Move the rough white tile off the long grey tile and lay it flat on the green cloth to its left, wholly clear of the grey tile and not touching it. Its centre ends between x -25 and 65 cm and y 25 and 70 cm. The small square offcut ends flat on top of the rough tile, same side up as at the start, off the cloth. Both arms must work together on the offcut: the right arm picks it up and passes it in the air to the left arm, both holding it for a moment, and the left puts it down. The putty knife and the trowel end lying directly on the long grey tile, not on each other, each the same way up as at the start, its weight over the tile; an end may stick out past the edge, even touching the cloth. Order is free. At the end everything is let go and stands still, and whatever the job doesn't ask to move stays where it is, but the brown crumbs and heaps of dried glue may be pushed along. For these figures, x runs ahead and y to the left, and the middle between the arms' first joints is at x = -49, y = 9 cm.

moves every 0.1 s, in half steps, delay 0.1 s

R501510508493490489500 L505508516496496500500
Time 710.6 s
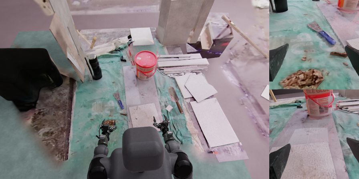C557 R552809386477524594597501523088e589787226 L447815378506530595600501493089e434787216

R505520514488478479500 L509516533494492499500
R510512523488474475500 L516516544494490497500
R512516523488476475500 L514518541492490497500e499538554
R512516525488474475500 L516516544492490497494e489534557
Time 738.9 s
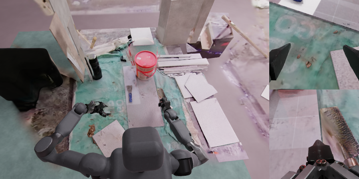C557 R564835440486557581599502516000e613792297 L445818400563571532546500411083e372737294

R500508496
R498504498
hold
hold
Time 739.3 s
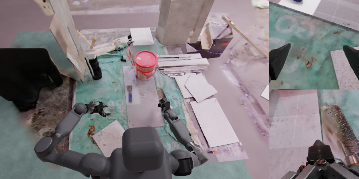C557 R564837440486558580599502516000e613792296 L445818400563571532546500411083e372737294

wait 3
R516504499500500500516
R532508501500498500516
R546512502500498498529e542466502
R548510502500500498521e546460506
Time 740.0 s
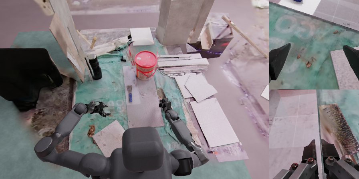C557 R565837439485558580599502517011e614791296 L445818400563571532546500411083e372737294

R546510500498498496529
R542508502498498496520
R538522503500498498522
R532536503500498498514e518482504
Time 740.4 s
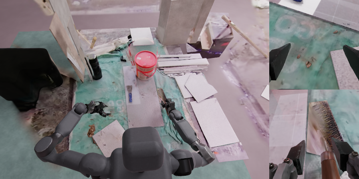C557 R575840440485558580598501518046e621785296 L445818400563571532546500411083e372737294

R522550498498500498509e509490507
R508550501
R500528502500500500460
R498510500500500500460
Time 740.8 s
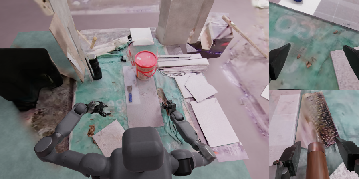C557 R578848440485559580598500518057e622784297 L445818400563571532546500411083e372737294

R500496502502500500460
R500496502500500500471
R500498502500500500476
R500498502500500500476
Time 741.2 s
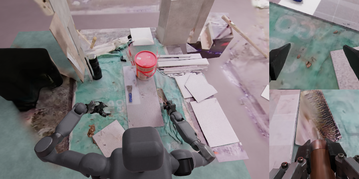C557 R578850440485559579598501518025e622784297 L445818400563571532546500411083e372737294

R500498502502500500476
R500450502
R500404500
R499414508
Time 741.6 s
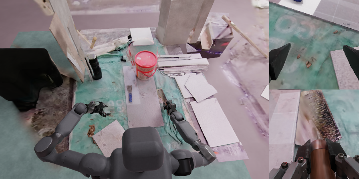C557 R578849438485560578598501518025e622783297 L445818400563571532546500411083e372737294

R499458510e512486505
R500494502e505492506
R502492504
R501488508
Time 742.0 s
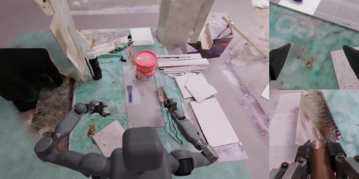C557 R578839439485559579598501519025e625780297 L445818400563571532546500411083e372737294

R501490506
R501492506
R500496502
R500496502
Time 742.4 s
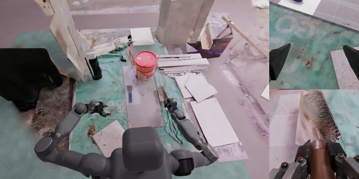C557 R578838439485559580598501518025e625780297 L445818400563571532546500411083e372737294

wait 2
R474498498
R450500494
R427502488498500502490
R425504487
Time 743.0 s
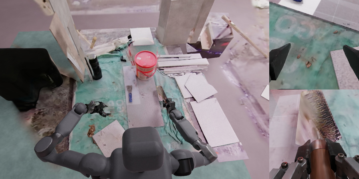C557 R573838439486559580598500517025e623782298 L445818400563571532546500411083e372737294

R427500490e482510521
R429502490500500500490e486506523
R429502490
R425502489500500502490
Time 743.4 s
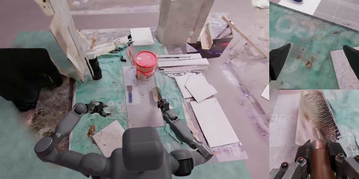C557 R561838437487559580599499516025e619785301 L445818400563571532546500411083e372737294

R429510488
R433518488e474514520
R451538492500500500490e482506519
R466554495
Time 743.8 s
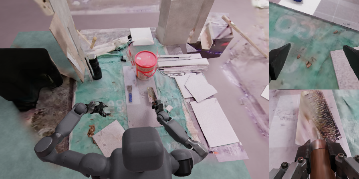C557 R548840436487558580599501515025e614789303 L445818400563571532546500411083e372737294

R487548493
R493530493
R496514498498500500530
R494510495498500502530
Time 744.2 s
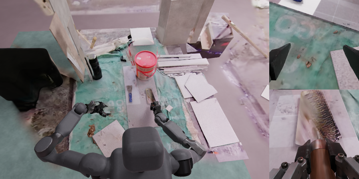C557 R546846436488558580599500515025e612790305 L445818400563571532546500411083e372737294

R494508495498500500525
R497510494498500500509e504496504
R497510494e504496504
R499510494
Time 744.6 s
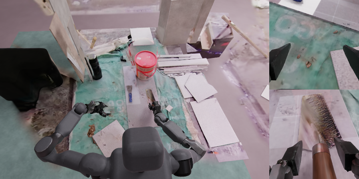C557 R545846436488558581599501515052e612790305 L445818400563571532546500411083e372737294

R501508494
R500506496
R500476496
R500444498
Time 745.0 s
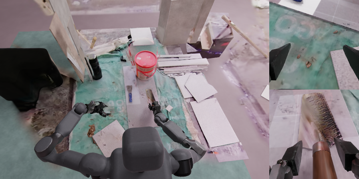C557 R545846435488559580599500515053e612790305 L445818400563571532546500411083e372737294

R498420504
R499414506
R500446504e519478516
R499476506e515482513
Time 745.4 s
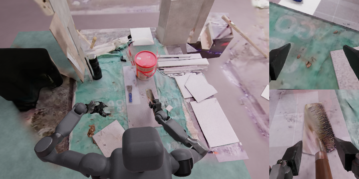C557 R545834435488559580599501515053e614788306 L445818400563571532546500411083e372737294

hold
hold
hold
hold
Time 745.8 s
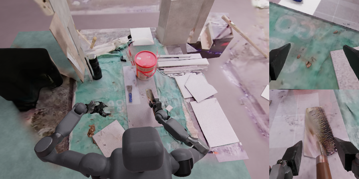C557 R545832435488559580599500515053e617785307 L445818400563571532546500411083e372737294

R527502492498490500505 L523500492500506500500
R552506484496482498505 L546500484500512500500
R576510482497482494508 L560500479500516500500
R570512480494480495506e572420484 L558502479500514500500
R572514478494480495508e565418486 L556502479500514500500
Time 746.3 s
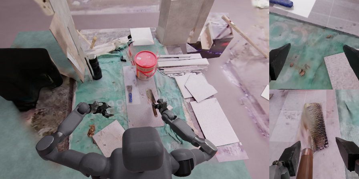C557 R552833433479560577597500526058e625778305 L452818398565571528539500408083e373738296

R576514482495480494506 L556502479500514500500
R574518482494480495508 L556500481498514500500
R574516482496480496506 L556500479498514500500
R576518482496482496508 L556500481500514500500
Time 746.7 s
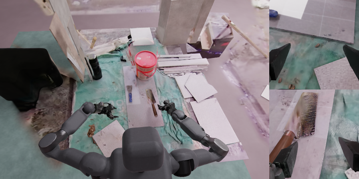C557 R566836428467564570590500543068e637762301 L465819393568571520529500404083e375740301

R572520480494482495506 L556502479500514500500e512520519
R572522478494480495508 L556502479500514500500e514522521
R572518482494480495506 L558500479500514500500
R569516486494484495508 L552500482500512500500
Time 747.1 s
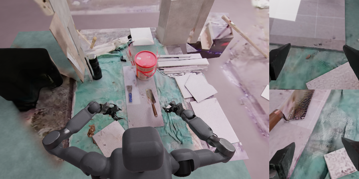C557 R577838424458566563583500555075e641754299 L475819390569571514521500402083e377743305

R559512489496488496506 L544498484500510500500
R547512490498490496500 L533500487500510500500
R526506496498494498500 L519502492
R522506496498494500505 L514502495
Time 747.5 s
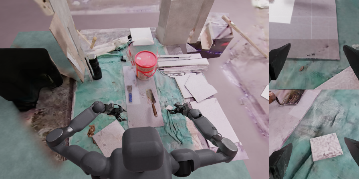C557 R589841421454569556577500564083e643750299 L485819386570571508512500401083e380744309

R520504496498492500505 L512502495500504500500
R524506496 L517502493
R518502498500496498500 L514502495500504500500
R514504495498494498500 L510502497
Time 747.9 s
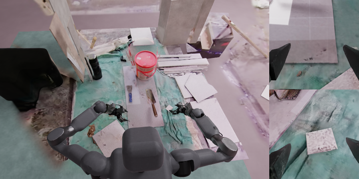C557 R593842420452570553574500567087e643749299 L488819385571570507509500400083e381745311

R516504495 L510502497500502502500
R516502497500496500500 L510502497500504502500
R512504495 L510500495
R510504499 L504502498
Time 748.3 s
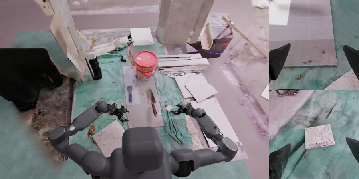C557 R595842419450570551572500570087e643749299 L490819384570571505508500400083e381745312

hold
hold
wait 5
R487522515500498500500
R474546528
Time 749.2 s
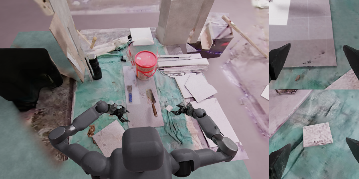C557 R596843419450570551571500570087e643749299 L491819384570571505507500400083e382746313

R470560525500498502500
R479564516
R493544509
R496522504
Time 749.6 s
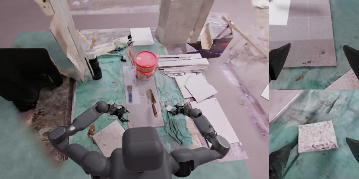C557 R592855423449570550570500571087e637758305 L491819384570571505507500400083e382745313

R500504504500500500460
R498500502500500500460
R496502498498500500469
R496506496498500500484
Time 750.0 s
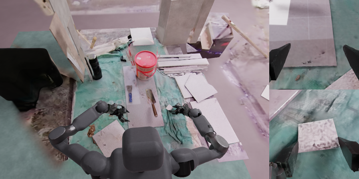C557 R592855425450570550570500571064e637760306 L491819384570571505507500400083e382745313

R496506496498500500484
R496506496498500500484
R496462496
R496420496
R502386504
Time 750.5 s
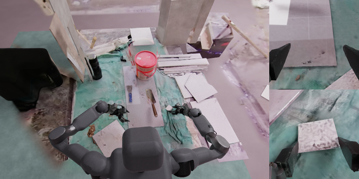C557 R591852423450572549571501571064e638757305 L491819384570571505507500400083e382745313

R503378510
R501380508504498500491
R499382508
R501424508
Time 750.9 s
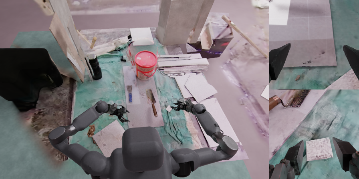C557 R592831423449571548570502571048e643748301 L491819384570571505507500400083e382745313

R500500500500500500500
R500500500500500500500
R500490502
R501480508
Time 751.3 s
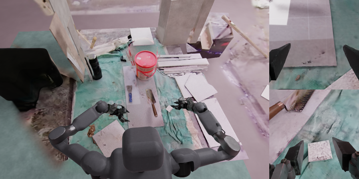C557 R592827423449572548570501571048e644745300 L491819384570571505507500400083e382745313

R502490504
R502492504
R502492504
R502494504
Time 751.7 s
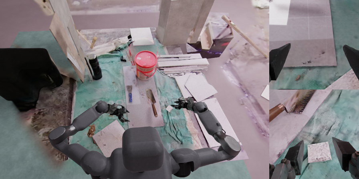C557 R592826423449571549570501571048e644744300 L491819384570571505507500400083e382745313

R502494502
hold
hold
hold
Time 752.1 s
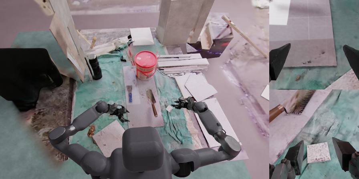C557 R592825423449571549570501571048e644744300 L491819384570571505507500400083e382745313

hold
R500524500500500500510
R500550500500500500510
R499572494498500500517
R499576492498500500512
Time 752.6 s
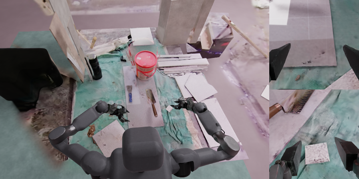C557 R592828424449570550570500571055e643746301 L491819384570571505507500400083e382745313

R501572494498500500517
R501572492498500500512
R499568492498500500517
R501560492498500500512
